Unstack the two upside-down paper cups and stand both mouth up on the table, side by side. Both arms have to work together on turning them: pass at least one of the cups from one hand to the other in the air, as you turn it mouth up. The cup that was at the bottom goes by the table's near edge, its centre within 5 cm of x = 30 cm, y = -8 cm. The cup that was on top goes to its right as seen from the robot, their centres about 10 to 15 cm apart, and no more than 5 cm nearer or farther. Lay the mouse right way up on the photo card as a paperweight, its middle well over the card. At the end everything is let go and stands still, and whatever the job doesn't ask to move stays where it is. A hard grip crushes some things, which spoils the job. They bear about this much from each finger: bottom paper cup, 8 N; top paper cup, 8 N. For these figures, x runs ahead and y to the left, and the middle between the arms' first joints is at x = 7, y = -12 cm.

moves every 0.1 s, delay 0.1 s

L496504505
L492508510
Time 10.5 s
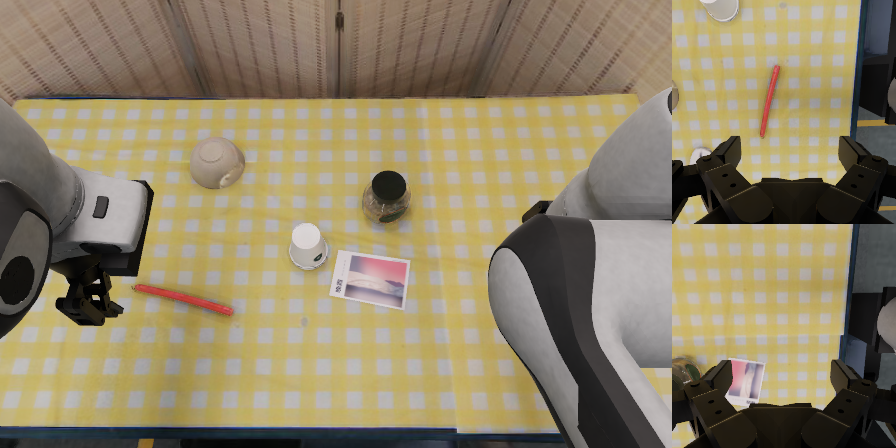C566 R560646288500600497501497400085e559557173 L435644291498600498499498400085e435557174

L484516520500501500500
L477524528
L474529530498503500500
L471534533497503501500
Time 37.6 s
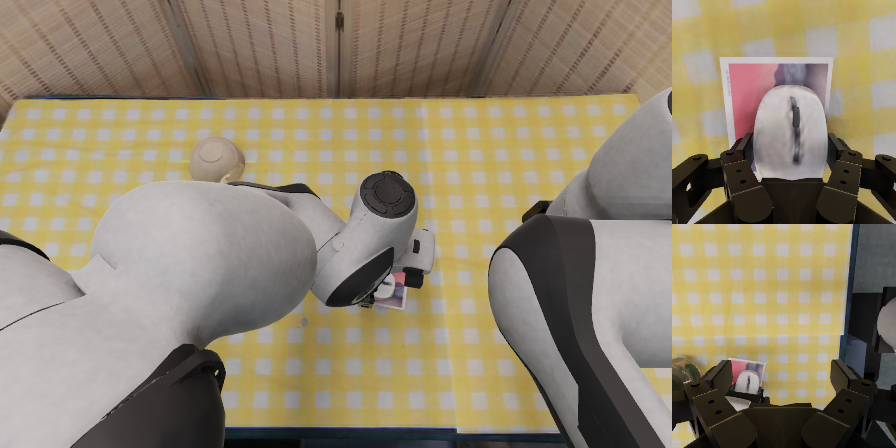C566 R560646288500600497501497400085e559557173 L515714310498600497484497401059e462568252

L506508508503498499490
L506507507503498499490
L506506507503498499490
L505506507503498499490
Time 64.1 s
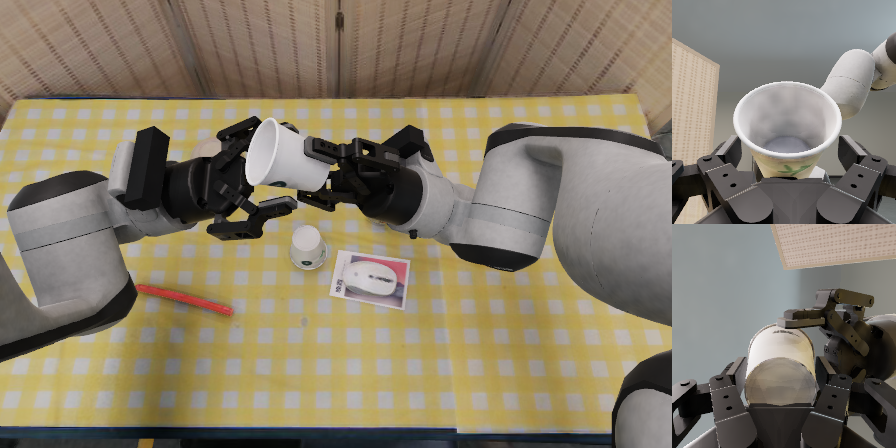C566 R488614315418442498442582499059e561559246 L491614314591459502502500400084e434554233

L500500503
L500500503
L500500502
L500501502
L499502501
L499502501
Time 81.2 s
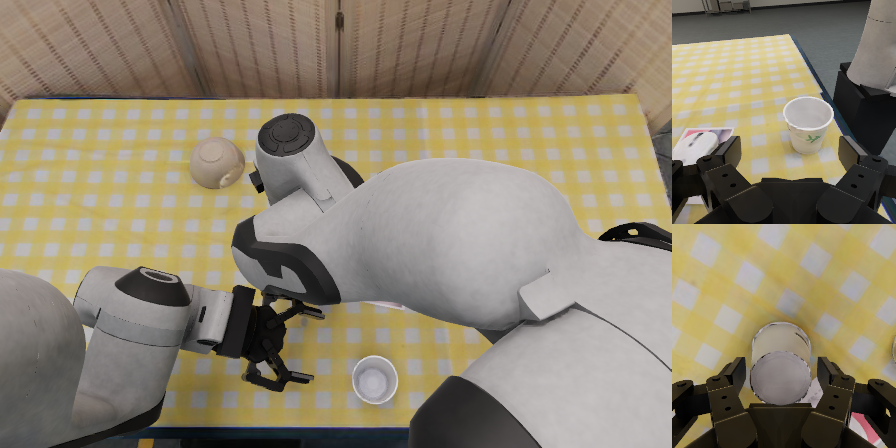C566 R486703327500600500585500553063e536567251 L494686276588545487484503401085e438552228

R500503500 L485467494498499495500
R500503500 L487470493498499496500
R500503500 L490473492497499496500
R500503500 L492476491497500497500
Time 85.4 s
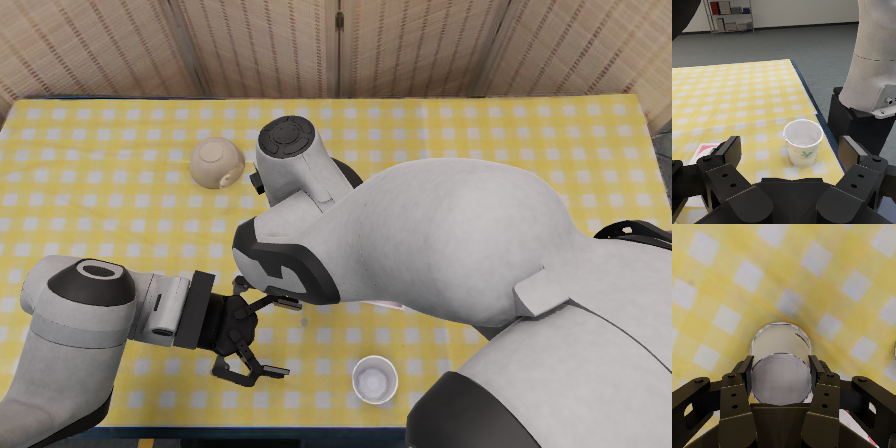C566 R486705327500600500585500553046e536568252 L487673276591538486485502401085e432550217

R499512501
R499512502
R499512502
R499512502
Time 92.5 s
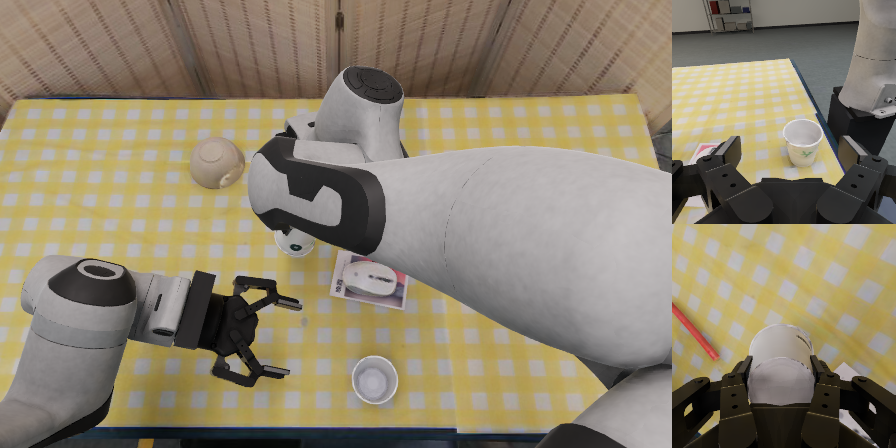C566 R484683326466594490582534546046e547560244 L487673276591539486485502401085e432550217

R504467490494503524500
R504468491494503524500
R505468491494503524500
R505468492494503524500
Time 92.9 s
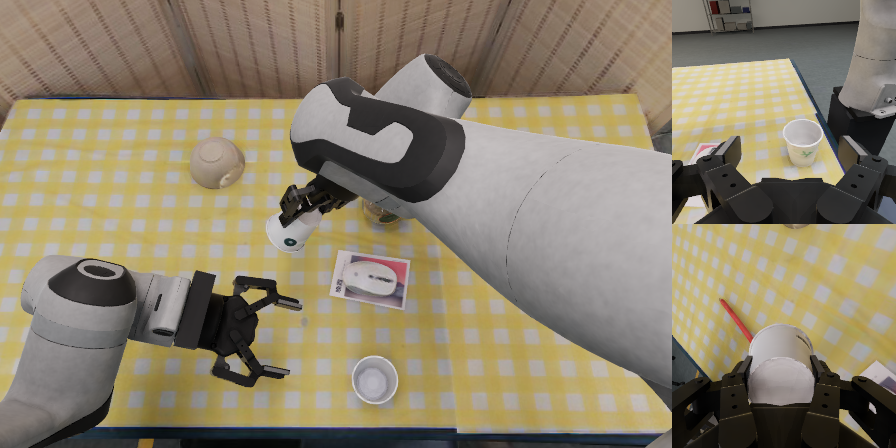C566 R484672324442580485571558540046e552557239 L487673276591539486485502401085e432550217

R505468492493503524500
R505468492493504524500 L499499501
R505469492493504524500 L499498502
R506470492494504524500 L496490508500499495500
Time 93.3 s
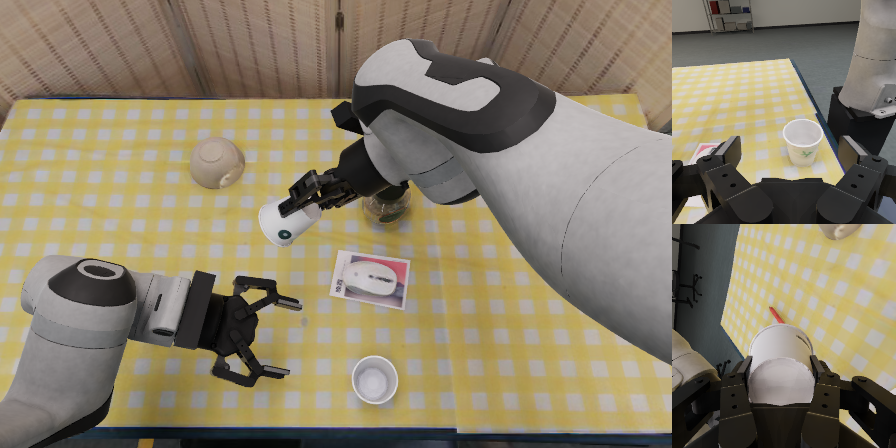C566 R484661322423561481553578532046e555556238 L487673276591539486485502401085e432550217

R507470492494504524500 L493482514499498491500
R508470492493504524500 L488470523499497485500
R508470493493505524500 L483462530498496481500
R507470493493505524500 L479460535498496479500
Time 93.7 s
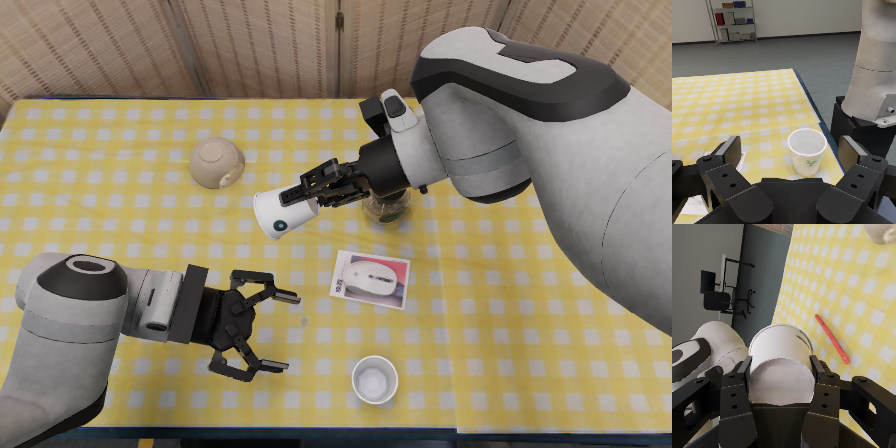C566 R485650320409536480531592524046e558556238 L487668279594532488487503401085e431550217

R507471494493505524500 L478462536497497479500
R507472494493505524500 L478466536497497479500
R507473494492505525500 L478468536496498478500
R507474495492505525500 L478468537496497478500
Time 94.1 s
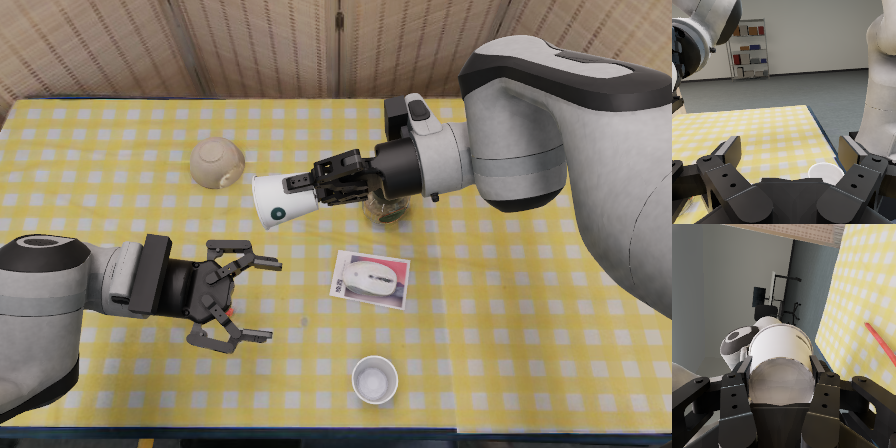C566 R486637318402507482504599515046e561556238 L482653288599510492491504400085e430551222

R506476496492505525500 L478468540496496477500
R506477497491505525500 L478468541497496478500
R506478498491504526500 L477467540497496478500
R506478498491504526500 L476466540497496478500
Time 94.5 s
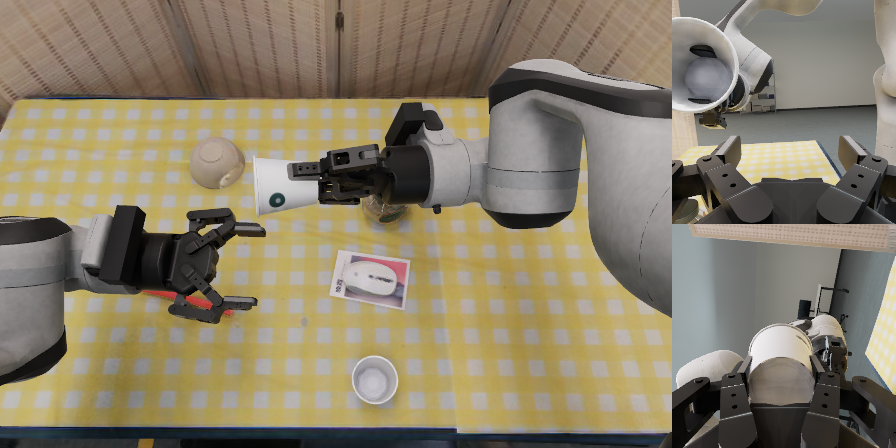C566 R486627316402483486482598508046e562556239 L478643296600492495495503400085e429553230

R506479498491504526500 L475466540497496477500
R506480498491505525500 L476466539497496478500
R505480498491505525500 L478467538497496479500
R504486498492504520500 L488472531498497483500
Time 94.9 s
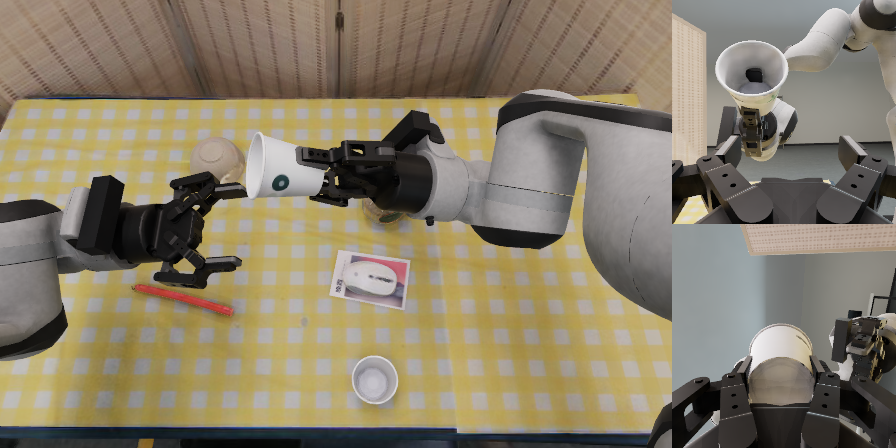C566 R488615314412454493454589501046e563557241 L473630306595470500500501400085e429556238

R503492499493503515500 L499475525498498486500
R502501500495502509500 L513479517499499491500
R502505502497501505500 L522481512499500494500
R502508503497501503500 L528482508500500496500
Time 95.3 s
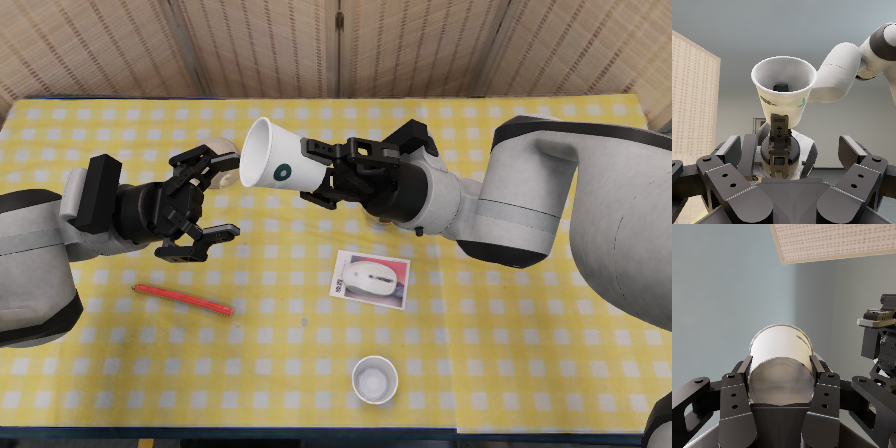C566 R488611313417444496444583499046e563558242 L476624311592461501501499400085e430557240

R502509504497501502500 L528482506
R501510504497501502500 L523484504
R501510503 L518485503
R501510503 L513486502
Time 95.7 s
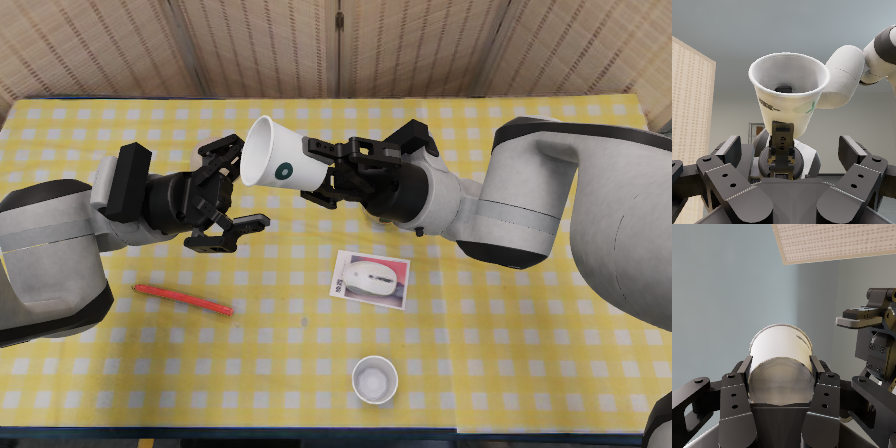C566 R488611313418443496443582499046e563558242 L485620312591459499499500400085e432556239

R501510503 L510488502500497499500
R501510503 L508489502499497499500
R501510503 L507491502499497499500
R500509502 L505493502499497499500
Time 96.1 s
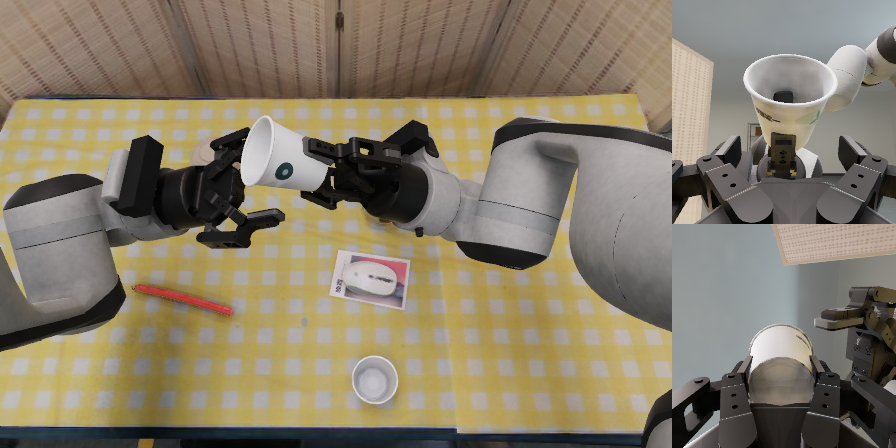C566 R489611314418443496443582499046e563558243 L488618312591459499499500400085e433555237

R500507502 L505493502500497499500
R500504501 L505493502500497499500
L506492502499497499500
L504493502499497499500
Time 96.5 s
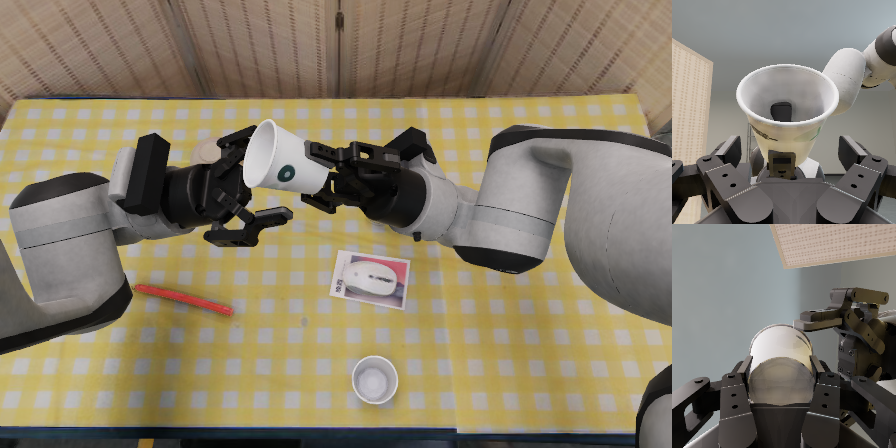C566 R489613314419442498442581497046e563559245 L490617312591459499499500400085e433555236

L501494501499497499500
L499495501500496499500
L497496502500496499500
L497496502500497499500
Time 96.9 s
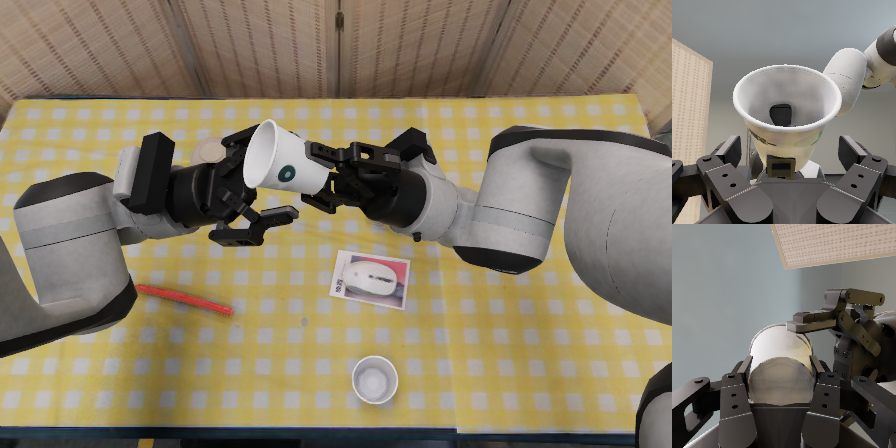C566 R489613314419442498442581497046e563559245 L492616312591459499499500400085e433554235

L497496502500497499500
L497496502500497499500
L497496502500497499500
L497496502500497499500
L497496502500497499500
L498497501
L498498501
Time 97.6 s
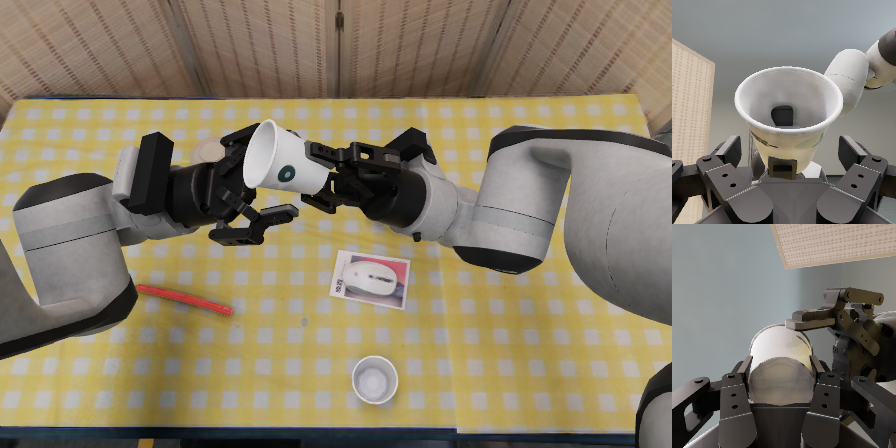C566 R489613314419442498442581497046e563559245 L491616313591459500500500400085e433554235

L498499500
hold
hold
L498500501
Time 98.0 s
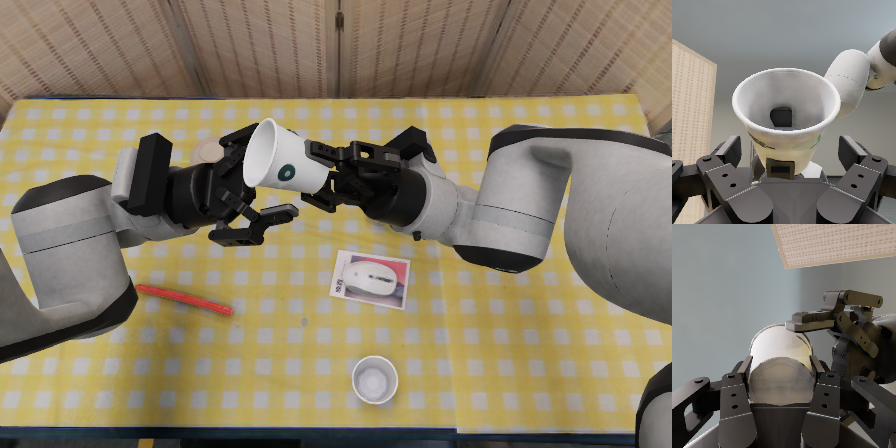C566 R489613314419442498442581498046e563559245 L491615312591458501501500400085e433554234

L498500501
L499500502500499500462
L500500502500499500462
L501500502500500500464
L502500502500500500478
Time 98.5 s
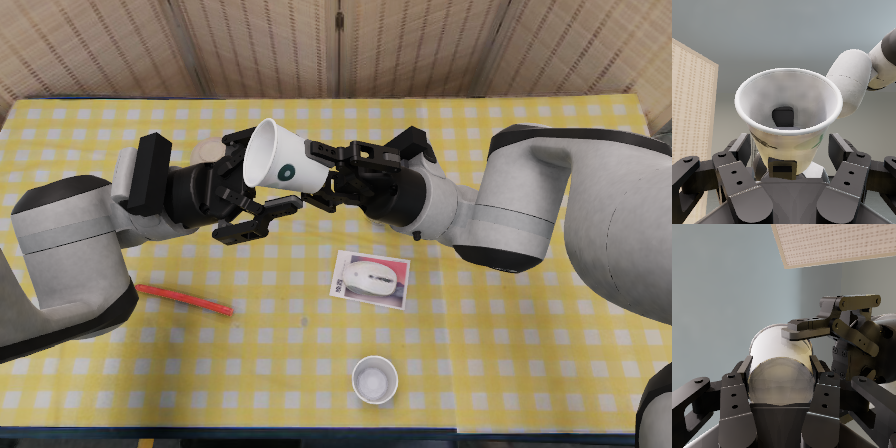C566 R489613314419442498442581498046e563559245 L491615313591458502502500400061e433554234

R503502500 L502500502500500500493
R506504500 L502500501
R508506500
R508506499
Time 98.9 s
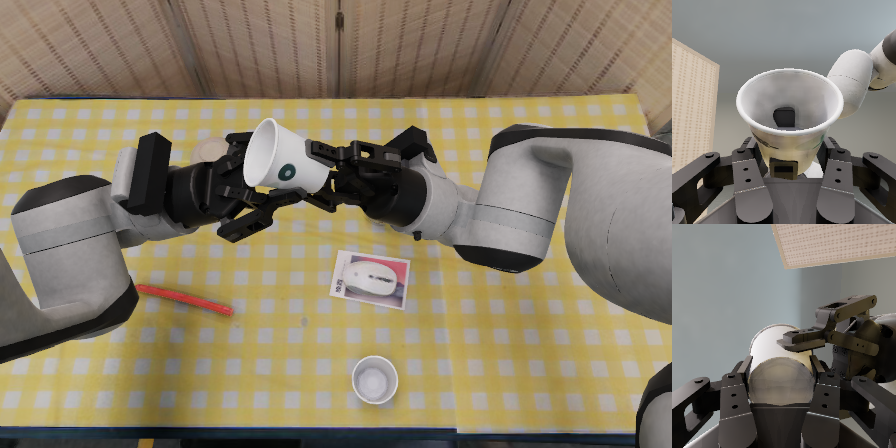C566 R489613314419442498442581498046e564559245 L491615313591458502502500400047e433554234

R509508499
R511509499
R513511499
R514511499
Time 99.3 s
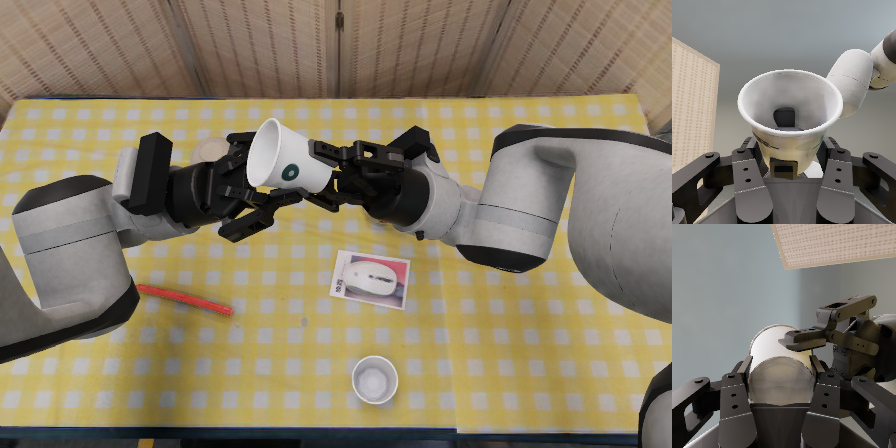C566 R490614314418442498442582498046e564559245 L492616313591459502502500400047e433554234

R512511499
R510510499
R508509499
R507509499
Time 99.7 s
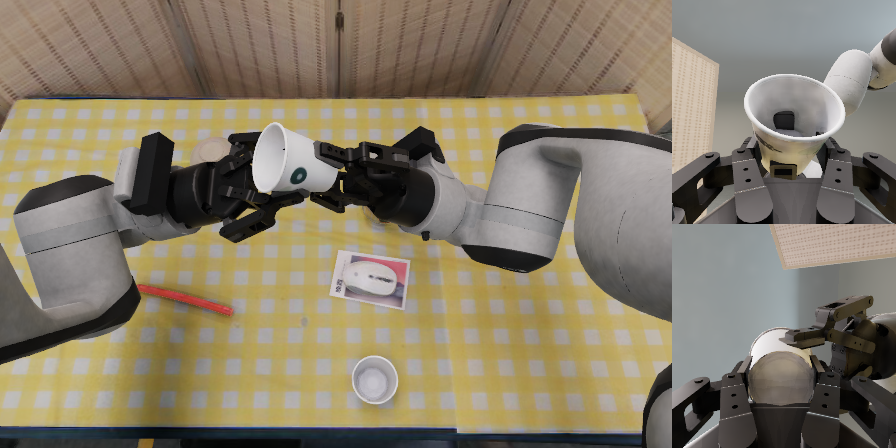C566 R491614314418443498443582498046e564559245 L492616313591459502502500400047e433554234

R507509499
R507508499
R505507500 L498499501
R502504500 L498499501
R498500499 L498499501
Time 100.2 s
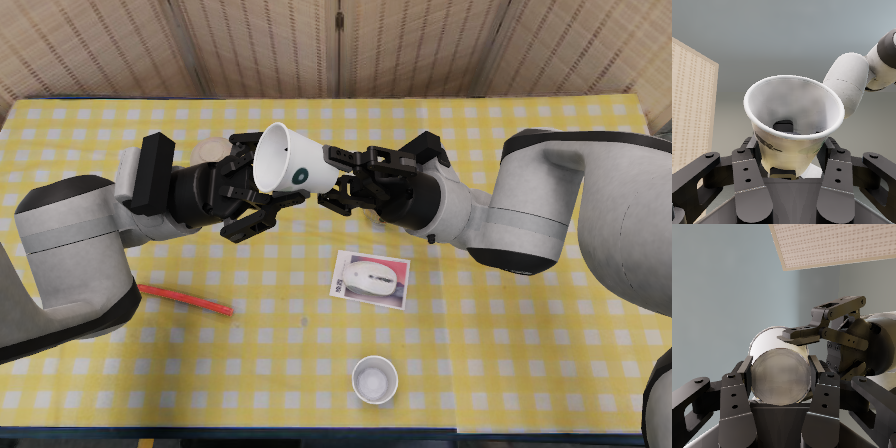C566 R494617315418442499442582497046e565560247 L492616313591459502502500400047e433554234

R497498498 L498499501
R497498498 L498499501
R497497498
R497497498
R497497498
R497497498
R497497498
R497498499
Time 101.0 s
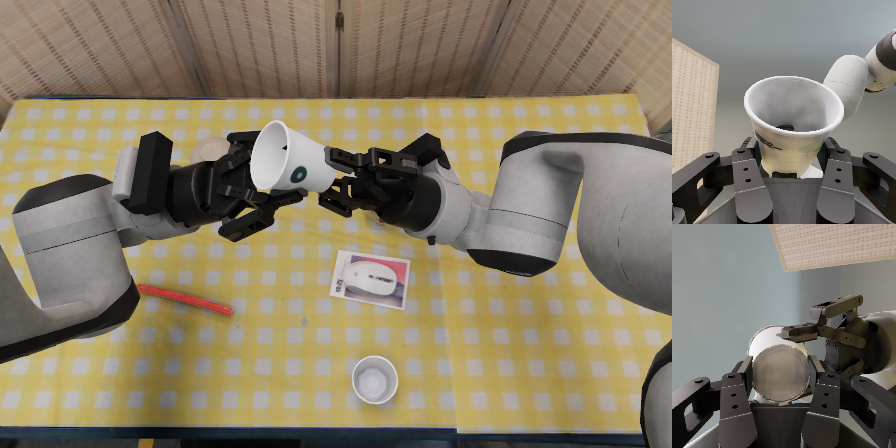C566 R494617315419442499442581497046e566560247 L491615313591458502502500400047e433554234

R497498499
R497498500
R497498500
R497498500
R497498500
R497498500
R497499500
R497499500
R497499499
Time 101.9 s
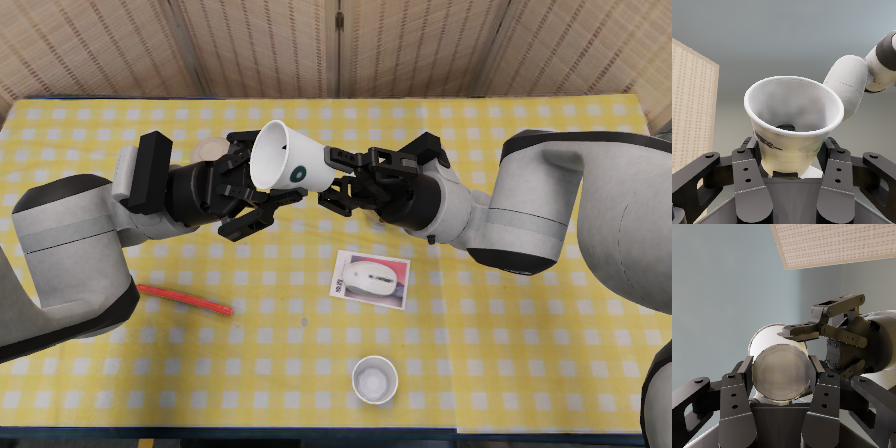C566 R494616314419442498442581498046e565560247 L491615313591458502502500400047e433554234

R497500499
R498500499
R498500500500500499539
R498500500500500499539
R505505500500500499539
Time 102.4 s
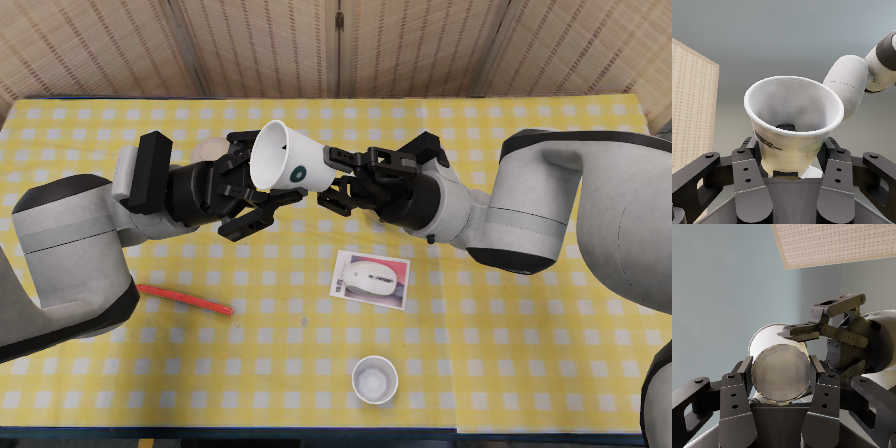C566 R494616314419442498442581498057e566560247 L491615313591458502502500400047e433554234

R511510500500500499528
R524518501500500499517 L501502496
R535525503500501500506 L501503492
R532521505 L501503492
